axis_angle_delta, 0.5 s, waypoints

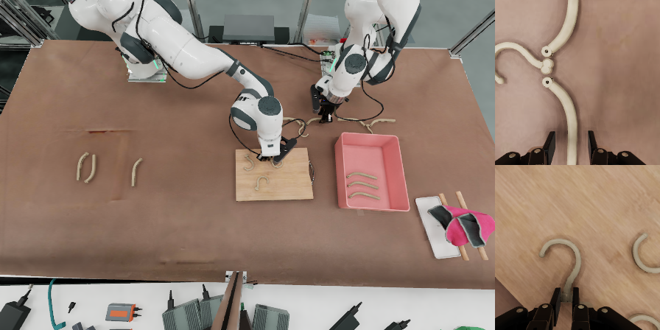R 497 123 33, 9 10 -99, 74 -67 0, 17. L 286 382 23, -4 0 -100, -100 -2 4, 41. Camera 839 27 932, -32 0 -95, -1 100 0

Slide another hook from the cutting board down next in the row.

right position: -2.7 -2.0 2.1; rotation: -0.03 -0.01 -1.00 8.5; gripper: 0.0
left position: 1.9 1.2 3.9; rotation: 0.12 0.07 -0.99 1.4; gripper: 4.1
